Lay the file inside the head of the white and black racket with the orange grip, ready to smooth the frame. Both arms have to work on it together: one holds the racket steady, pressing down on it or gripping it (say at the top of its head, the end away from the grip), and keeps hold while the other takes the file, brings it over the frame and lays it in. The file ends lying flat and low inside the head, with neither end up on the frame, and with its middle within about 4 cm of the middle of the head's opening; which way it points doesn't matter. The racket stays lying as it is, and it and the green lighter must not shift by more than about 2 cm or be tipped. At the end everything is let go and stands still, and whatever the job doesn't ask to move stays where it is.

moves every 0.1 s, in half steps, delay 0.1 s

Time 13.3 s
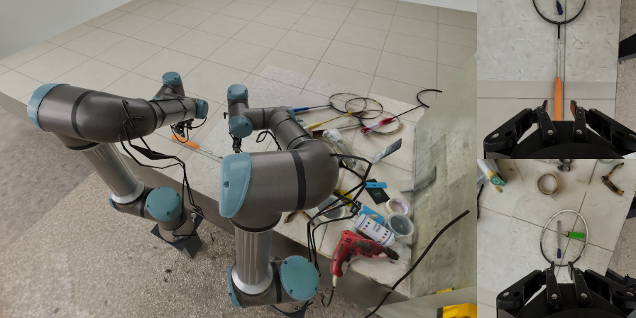C552 R502701422500600500483500401033 L435711458500600500452500412055

hold
hold
hold
hold
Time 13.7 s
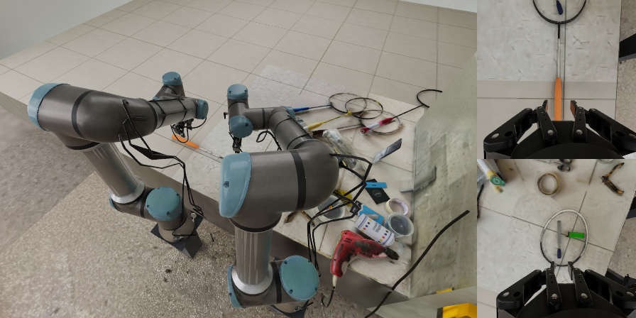C552 R502701422500600500483500401033 L435711458500600500452500412055

hold
hold
hold
hold
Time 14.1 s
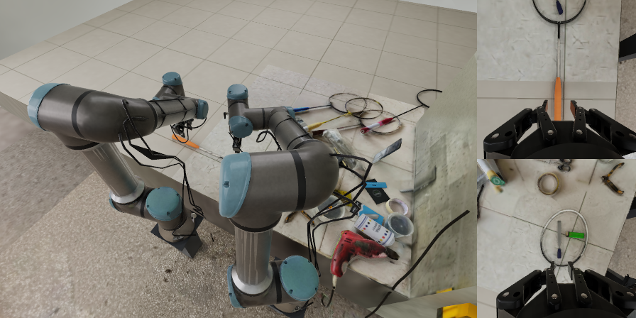C552 R502701422500600500483500401033 L435711458500600500452500412055

done
